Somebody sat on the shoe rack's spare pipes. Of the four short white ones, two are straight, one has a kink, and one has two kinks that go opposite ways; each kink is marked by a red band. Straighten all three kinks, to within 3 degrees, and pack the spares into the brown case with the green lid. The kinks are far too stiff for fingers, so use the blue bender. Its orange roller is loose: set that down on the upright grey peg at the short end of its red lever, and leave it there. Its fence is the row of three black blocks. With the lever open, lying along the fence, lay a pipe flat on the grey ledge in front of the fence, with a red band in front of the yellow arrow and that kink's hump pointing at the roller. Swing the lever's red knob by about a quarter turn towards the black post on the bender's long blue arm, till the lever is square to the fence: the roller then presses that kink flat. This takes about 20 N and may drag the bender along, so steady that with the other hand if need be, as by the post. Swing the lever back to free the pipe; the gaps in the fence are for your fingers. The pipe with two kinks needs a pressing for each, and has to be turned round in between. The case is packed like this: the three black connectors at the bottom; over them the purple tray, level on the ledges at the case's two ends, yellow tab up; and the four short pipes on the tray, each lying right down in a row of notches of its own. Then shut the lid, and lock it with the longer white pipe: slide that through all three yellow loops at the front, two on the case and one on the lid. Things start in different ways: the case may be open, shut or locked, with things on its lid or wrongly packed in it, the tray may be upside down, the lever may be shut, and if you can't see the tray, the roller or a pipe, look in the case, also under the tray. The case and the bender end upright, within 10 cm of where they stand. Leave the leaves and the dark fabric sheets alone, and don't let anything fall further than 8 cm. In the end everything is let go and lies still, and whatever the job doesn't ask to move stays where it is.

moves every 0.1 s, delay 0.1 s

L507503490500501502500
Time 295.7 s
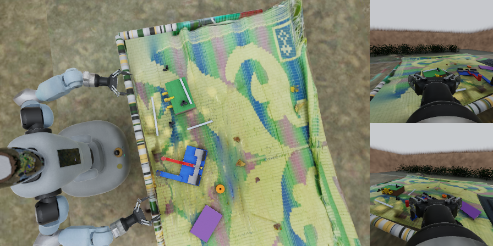C585 R464796169585527545547500412104e314806124 L429793329597525496496501400104e277808311

L515506480501501504500
L527508462502503506488e519495537
L534511451501504507488e531493550
L535514442502506509482
L535513442502506509489
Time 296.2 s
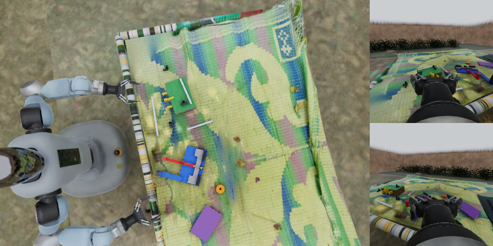C585 R464796169585527545547500412104e314806124 L442799313593536494493502400090e290805326

L532514440502506509485
L529516440502506510489e581471557
L526517439502507510484e588476542
L526515441503506509489
L524515439503506509486
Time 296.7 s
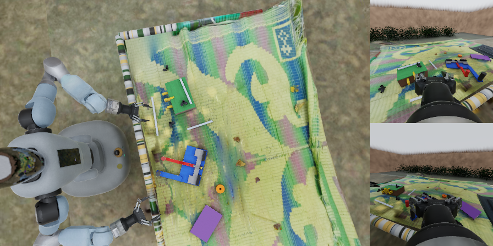C585 R464796169585527545547500412104e314806124 L456808284584552488484502401067e326795349

L522514437502507509491e589490497
L519514439502507509488e582489489
L517515440502506510492
L512516438501506510493
L508517438501506510500e560496467
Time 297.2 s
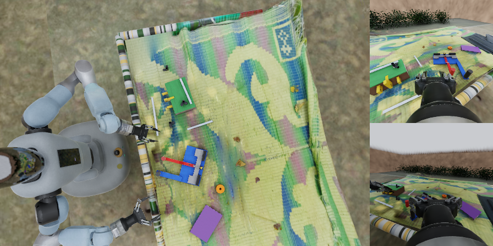C585 R464796169585527545547500412104e314806124 L464817252571567480473500404052e364793342

L503518441501506509500e552494468
L501516444501506509500
L499514458501505507500
L501509470500503504500
L500506487e515486496
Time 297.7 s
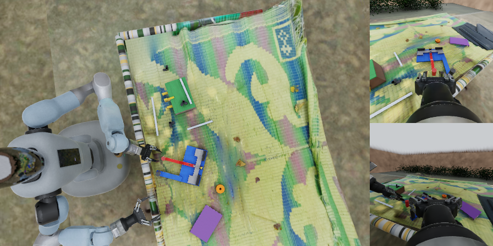C585 R464796169585527545547500412104e314806124 L464825226559576474464496407051e385792328

L500502496e510485503
L502499503
hold
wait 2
L503507500
L507514500
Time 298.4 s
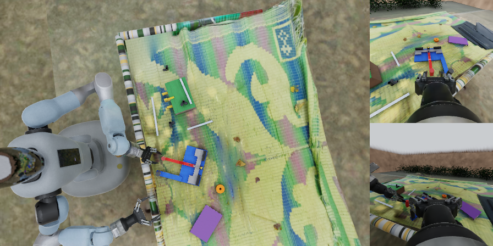C585 R464796169585527545547500412104e314806124 L464825226559576474464496407051e388789328

L508520500501500501500e506488502
L508521499e509483503
L509517502
L508516502502499499500
L504510501e505490501
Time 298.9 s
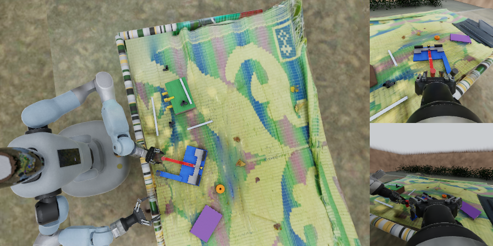C585 R464796169585527545547500412104e314806124 L469834226559577476465498406051e389786328

L500505498e505489502
L501499501500501500469
L501500501500500500469
L500500501500500500478
L500500500500500500494
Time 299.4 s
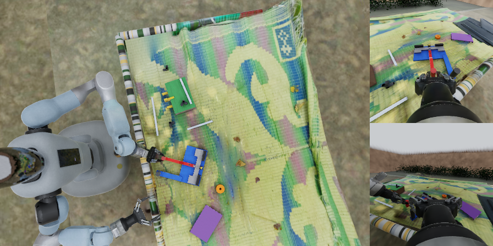C585 R464796169585527545547500412104e314806124 L469835225559577475465497407026e390783330

L500500500500500500495
L500499500500500500494
L504500510500500500504
L508500521
L516501534e492476524
L521501540e492470525
L529501542
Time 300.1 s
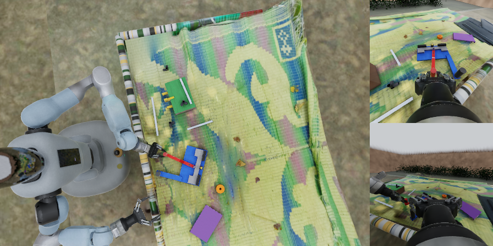C585 R464796169585527545547500412104e314806124 L473835236558577474464496407026e388778335

L532501539
L536501533
L539501530e506476504
L542501525e513474498
L543501521
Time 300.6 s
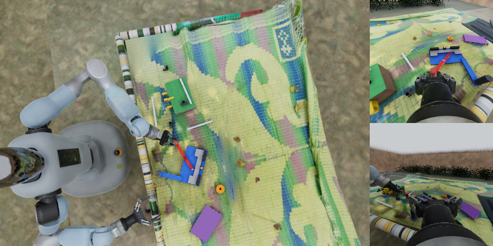C585 R464796169585527545547500412104e314806124 L490836251558577475464497407026e388769338

L545501515
L546501511
L547500504e525483476
L547500500e528481472
L537500498
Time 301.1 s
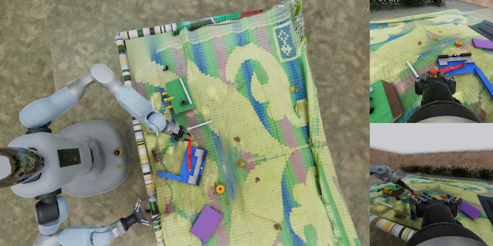C585 R464796169585527545547500412104e314806124 L513838255558577475465497407026e397763331

L529499496
L516499497
L506498499e505492495
L501498500e502491499
L501498500
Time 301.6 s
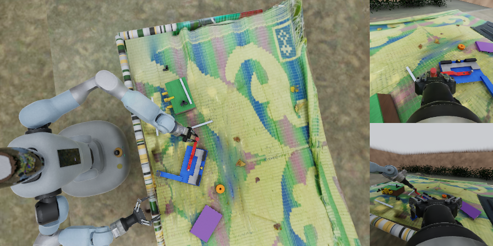C585 R464796169585527545547500412104e314806124 L519838254558577475465497406026e402760324

L502498500
L502498500
L501498500
L501498500
L501498500
L501498500
L501498500
L501498500
L501498500
L501499500
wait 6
R505504495504503503494 L501499500500500500515
R510508489508506505494 L501499500500500500515
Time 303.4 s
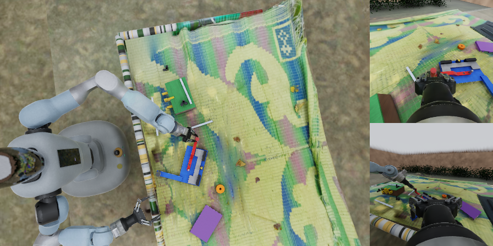C585 R464796168585527544546502411103e315807124 L520837254559577476465497407028e403758324

R518514481513511508484e509506500 L500500500500500500511
R523519475516515511486e514508501 L497504499e504484497
R524523474517515512478 L494493499e502476501
R525521475519515511485 L492480501
R526522476520516511479e519508499 L493475501
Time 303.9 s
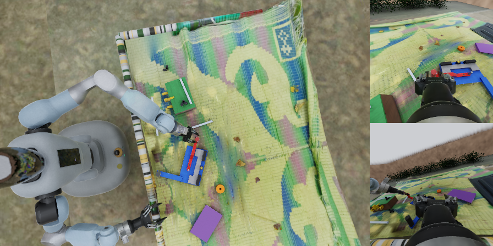C585 R475805156590531531520535409077e322813128 L520832255560576476465498406039e403751324

R525524477518516511485e521510502 L493478501
R524524479518517509479 L494489499e500479501
R524523480519517508485 L495498499e502480497
R524524483521517508481e523515514 L496505501
R525524483520517507487e523508504 L496506499
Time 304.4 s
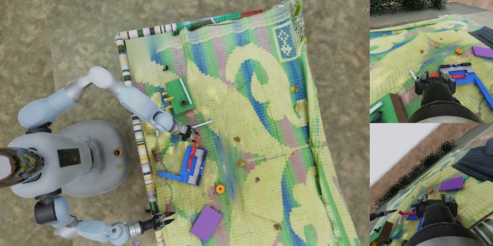C585 R487817145591538516485566426049e333822135 L519825256560576476465498406039e403743326

R523528485519517507483 L496506497
R522528488520517506489 L496505498e503486494
R523528490520518506487e524511517 L496505499e503483493
R524529490520518505492e525509515 L497504501
R524532491519518505492 L496506500
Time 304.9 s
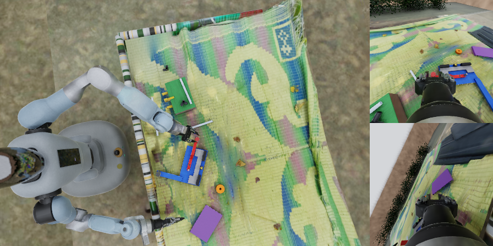C585 R498830137590544501459583462028e345827144 L519825256560576476465498406039e403739324

R524535492520518504495 L496506498
R524534495519518503500 L496506497e502491495
R523536494519518503500e526505520 L497505498e502489494
R519528498514513502500e519500506 L498503501
R513520497509508502500 L498502501
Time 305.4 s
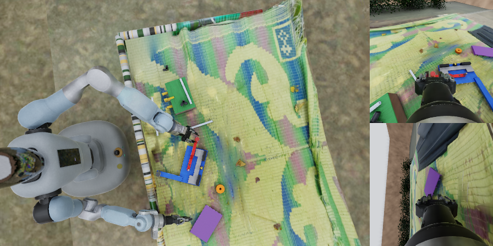C585 R509846134586550489450586504024e357831155 L519826255560576476465498406039e404736323

R507509499505504501500 L498503500
R503504500 L498503500
Re499499496 L498503500
Re499499496 L498503500
L498503500
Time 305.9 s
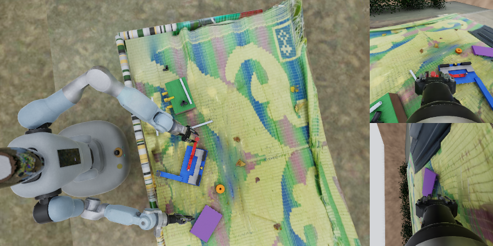C585 R511848133585551488449586510024e360831156 L518826255560577476465498407039e404736323

L498502500
L499502500
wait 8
R507502498499499500500
R514504496499498500500
R518503496
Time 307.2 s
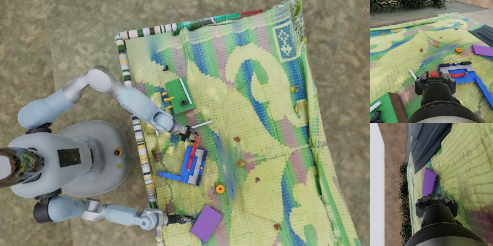C585 R513849133585551489449586508024e362831154 L518826255559577476465498406039e404736323

R518503496500499501500e516494486
R517501498e515493486
R516500497
R514500500
R513500499
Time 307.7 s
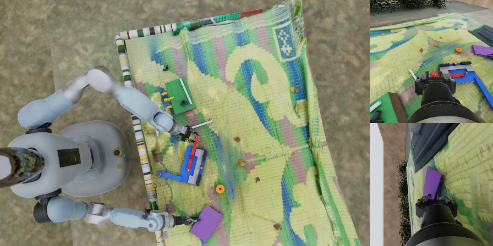C585 R521850131585552489448585508024e369828150 L518826255559577476465498406039e404736323

R512499498
R512500499
R507498500499500500488
R503497500499500500488
R501497500500500500479e500498494
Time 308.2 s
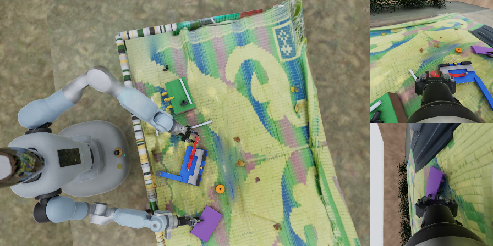C585 R526849131585552489449586508017e373827150 L518826255559577476465498406039e404736323

R501498500500500500483e500498494
R500501501500499501485
R498504502500499501486
R500495502499500497486
R501487502499500492486
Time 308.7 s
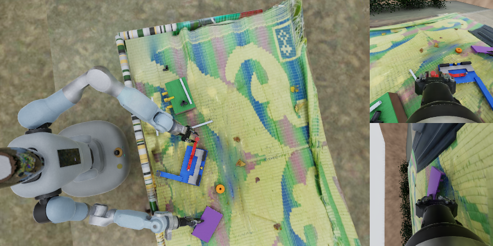C585 R527846130586549488451587507013e372827149 L518826255559577476465498406039e404736323

R499480503499499489488
R496479502499499488492
R493480502499500488500
R493476501499500488500
R496483499499500493500
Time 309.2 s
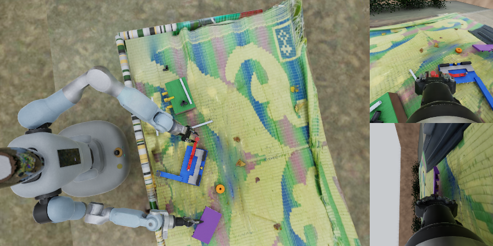C585 R525836131595530488470595505004e366829150 L518826255559577476465498406039e404736323

R499492499
R500496499
R500496500
R501496500
R501495500
R501495500
R501495500
R501495500
R501495500
R500497499
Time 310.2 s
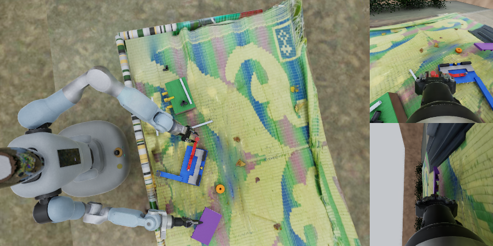C585 R525835131595528488472596504004e364829150 L518826255559577476465498406039e404736323

hold
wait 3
R499497502495498499497
R499494504490495499497
R498492508484491498497
R497488509479489497497
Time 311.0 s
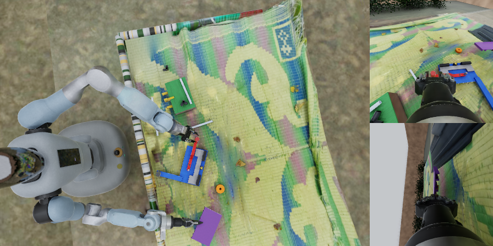C585 R525832132597524491475596490004e362828146 L518826255559577476465498406039e404736322

R496490511477488498497 Le501491496
R496489512477488497497 Le501490495
R496490513477488497497 L501498501
R495493514477489497497 L501497501
R494494516477489497497 L500498500
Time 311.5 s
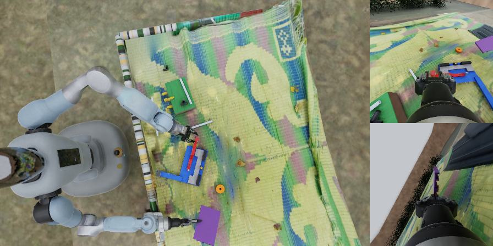C585 R523825137598517502487584447004e358821131 L518827255559577476465497406039e404734321

R493496518477489497497 L501498500
R493496518476489497497
R493496519476489496497 Le501493497
R492496519477490496497 Le501492496
R492497520477490496497 L501498501
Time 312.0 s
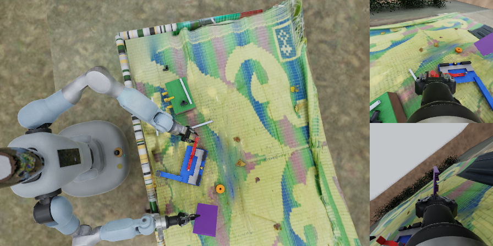C585 R519822147598515516506550414004e356812118 L518827255559577475465497407039e404733321

R492497522477489495497 L501498501
R491498523477490494497e500486485 L501498500
R490500523477490494497e500487488 L501498500
R490500524478490494497 L501498500
R491499523477490493497 L501498500
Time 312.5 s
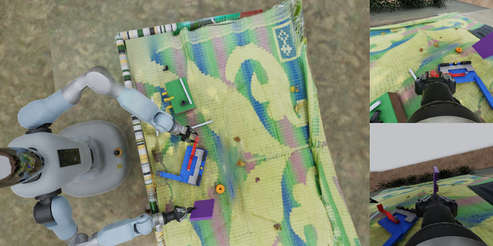C585 R515821158595513527526509404004e357804110 L518827255559577476465497407039e404732320

R491501526477490493497 L501498500
R490502526478490493497
R490501526479490492497
R490501526478490491497 Le501495497
R490501527478490491497 Le501494497
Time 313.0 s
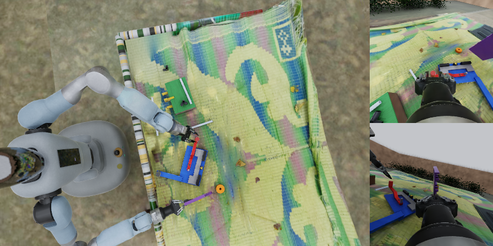C585 R510822171591514538540470414004e360797105 L518826255559577475465497406039e404732320

R490501528479490491497
R490501528479490490497
R489503529480490489497
R489503529480490488497e507499500
R488504530480490488497e507500501 L491495494499501501500
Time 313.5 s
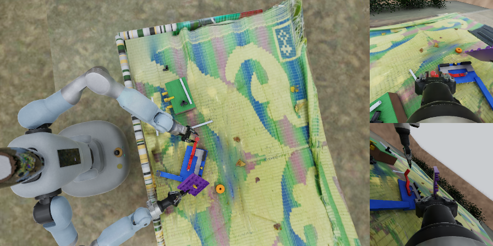C585 R505823185586515549544432442004e364792102 L518826255559577476465498406039e404730320

R489504531481490488497 L483490487
R488505531481490488497 L475483480498502501491
R489505530481490487497 L469480474497503502491
R488506532481490486497 L468481472497503502488
R488508533482490485497 L467484471497503502493
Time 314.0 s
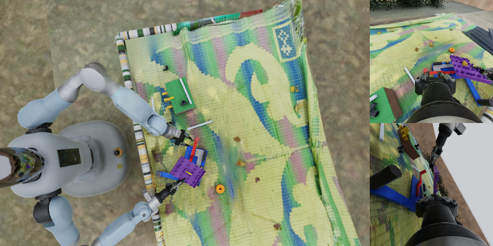C585 R498827203579515560531406484004e369793103 L505818244556578470462492408028e401725322

R487508533484490486497 L470490471497503502493
R488509531484491487497 L474495472497503501500
R492506523487493490497 L477500471498502501500
R494504517491495493497 L478504471498502502500
R498501508496497496497 L482505473498503502500e505511498
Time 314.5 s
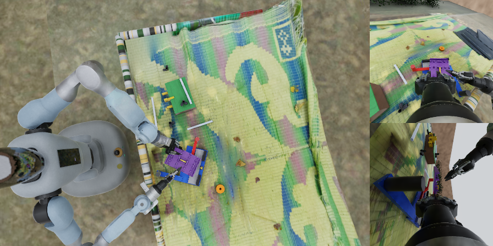C585 R493830215574516566514401509004e373795106 L493817230552578465459487410023e401724323

R499501504 L486508479498502502500e505513499
Re498504502 L492506488
L496502496
hold
hold
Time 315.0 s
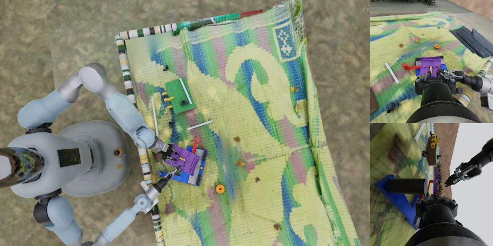C585 R493831216573516566513401509004e373795106 L490819226551578463457486411023e402726321

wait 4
L507506497
L513512495
L516518494
L515521496
L510520497
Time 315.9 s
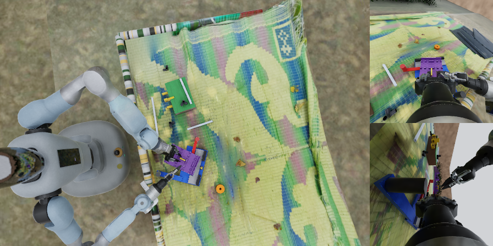C585 R493831216573516566513401509004e373795106 L496824224551578463458485411023e405730319

L506518499e505519497
L502512500e502516501
L500507500
L501502500500499500477
L502501500500499500477
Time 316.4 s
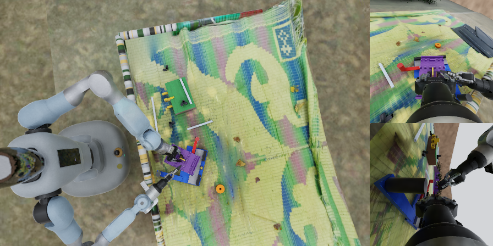C585 R493831216573516566513401509004e373795106 L497829224551578464458485410014e407735317

L501500500500500500486
L500500499500501500495
L500500499500501500495
L500500499500500500495
hold
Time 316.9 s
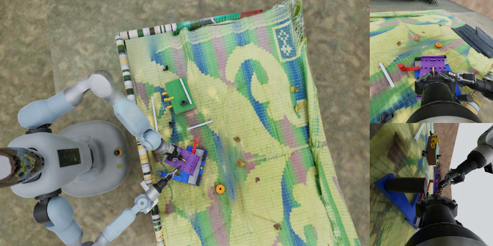C585 R493831215573516566513401509004e373795106 L497829224551578464458485410006e407735317

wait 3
R500500500500500500517
R500500500500500500517
R500500500500500500514
R500500500500500500505
hold
hold
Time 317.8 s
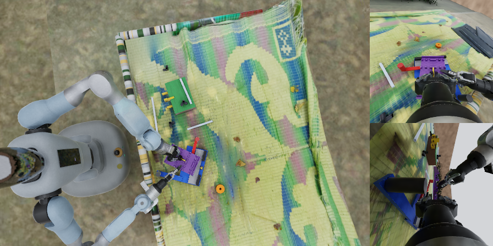C585 R493830216573516566513401509019e372794105 L497829224551578464458485410006e406735317

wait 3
R492498490
R485496481
R487497473501502503500 L497502503500506499495
R492495473503504506500 L494504506500512499495
R506492468507508511508 L491507513501515498495
R517490464511512515508 L492506515501517497495
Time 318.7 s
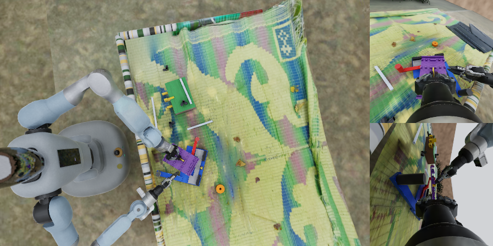C585 R490827203576518563522403501021e368787100 L494831224546577456445486418006e405735320

R526494465512514518512 L490507515501519497495
R529499469512514519508 L491507516501519497495
R534505476512514519511 L492506516500518497495
R538510481513515519508 L492506516500518497495
R539513484514515519512e514532523 L492506516501518497495
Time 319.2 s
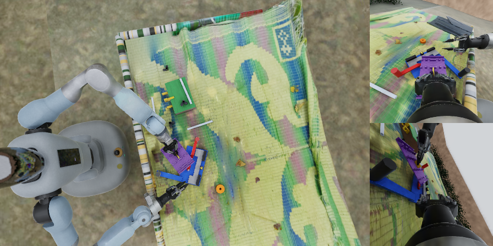C585 R507830188581535547553422467039e372789103 L486835230529575441416490446006e403735324

R539512483513515519509e518530525 L493507516501518497495e499507504
R540512482513515519512 L493506516501518497495e500510503
R540511482514515519508 L493507515500518497495
R540513482514515519512 L492507514500518497495
R540513482514515519509 L492509514501518497495
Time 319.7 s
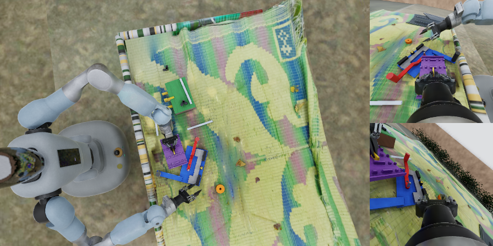C585 R524836182577551538562451439053e383799114 L481838235513574434403495476006e403738324

R540513482514515519512 L492509513501518497495
R540513482513516520508 L492508513501518497495
R538514482513515520511 L494512513501516498495e505519493
R536514484513514519508 L495516511501514498495e505523493
R528513485510511515508 L499519505499507499495
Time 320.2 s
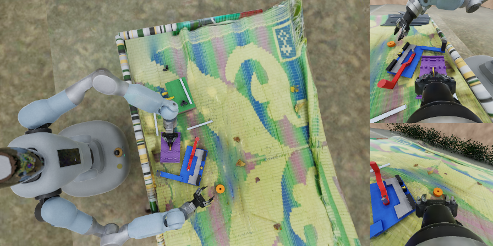C585 R542843175566567535553491416069e401800127 L475844241494575434400499508006e406744321

R521510486505508510505 L501519502
R509508489501504505500 L501514501
R503505492 L501508500
R499503496 L502503500
R499502498e501494496
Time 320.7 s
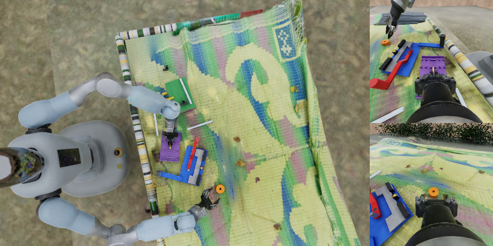C585 R547845172562571533548499412073e410791128 L475849241493574433400499509006e407749319

R499501498e501494496
R500501498
hold
hold
hold
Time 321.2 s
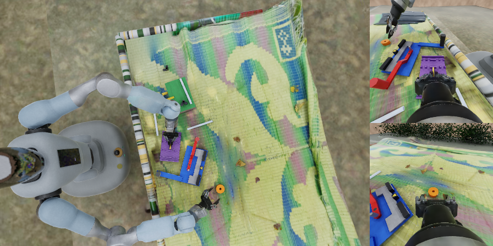C585 R547845172562571533548499412073e411788127 L475849242494574434400500509006e407749319

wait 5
R500499500499503503500 L500500500500501499514
R501499501498506505500 L500500500500501500513
R502497500495509507500 L500500500500500500510
R501497503494510509500
R501496502494508507500 L498489500
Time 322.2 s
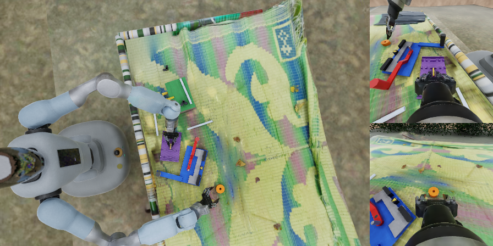C585 R547845174558578524536502407073e417775125 L475849241494574434400500510017e407749319

R502496498495506505500 L499478501
R500501498497503503500 L501472500
L500474499e494491510
Re502490500 L499485500e496498508
Re502491500 L499493499
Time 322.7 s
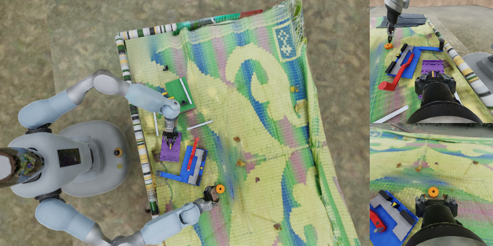C585 R548844174556581518531500405073e423763127 L476840242494575434400501509017e405745321

R500499498 L498499500
hold
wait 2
R506505502
R512510505
R516515507
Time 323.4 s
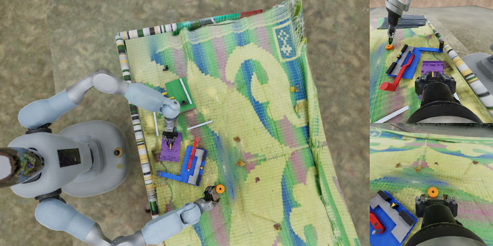C585 R550845174556581518531499405073e425761130 L475840242494574434400500509017e405745322

R516519505e514501526
R510520500e510499519
R505516497
R502511497
R500509501
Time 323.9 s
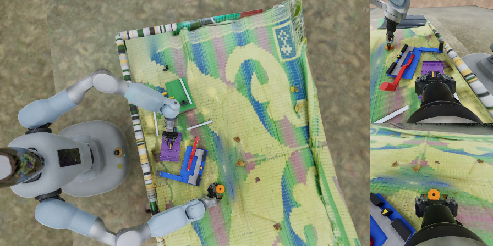C585 R555853175556581517531499405073e429762137 L475839242494574434400500510017e405745322

R499505502500499500469
R499502501500499500469
R499501501501500500476
R499501501501500500489
R499501501500500500489e501496501
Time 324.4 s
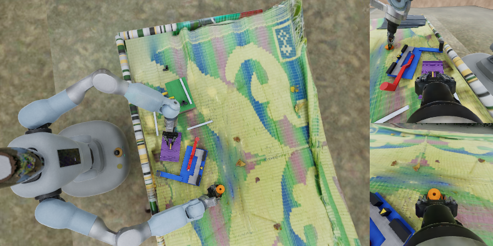C585 R555854176556581518531499405054e429762138 L475839242494574434400500510017e405745322

R499501501500500500489e502496502
R499491501
R499480501
R495476506501498500490
R488480511501496500490
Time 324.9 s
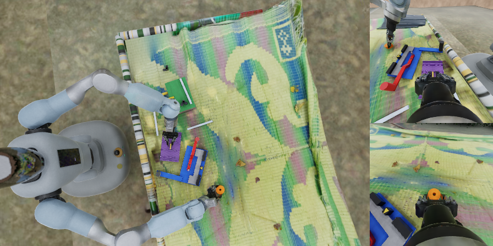C585 R554849175556581518532499405054e428758135 L475839242494574434400500510017e405745322

R472485522501491501490
R460486530501487502490e488477476
R451487536501485502490e487475476
R447487539500484502490
R445487539500483502490
